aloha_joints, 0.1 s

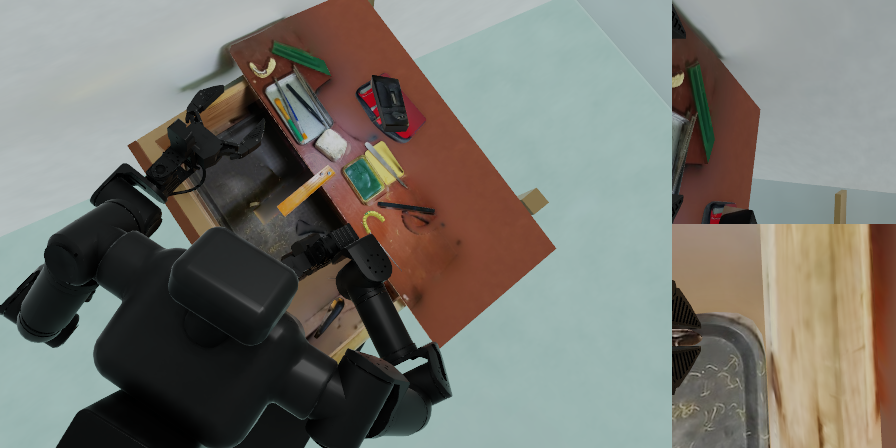R joints -5 -31 54 -106 39 -8 87, 101 -8 60, -45 23 -86, 47 88 -1, 14. L joints 47 14 10 -142 14 16 -3, 376 238 297, 95 -14 -28, -14 -99 -1, 108. Camera 159 -119 1539, 7 5 -100, 52 -85 0
[0.821, 0.247, 0.173, -2.484, 0.249, 0.277, -0.053, 1.00, -0.084, -0.540, 0.950, -1.845, 0.676, -0.143, 1.524, 0.13]

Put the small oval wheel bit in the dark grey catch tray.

[0.821, 0.247, 0.173, -2.484, 0.249, 0.277, -0.053, 1.00, -0.134, -0.445, 0.990, -1.763, 0.696, -0.083, 1.491, 0.00]
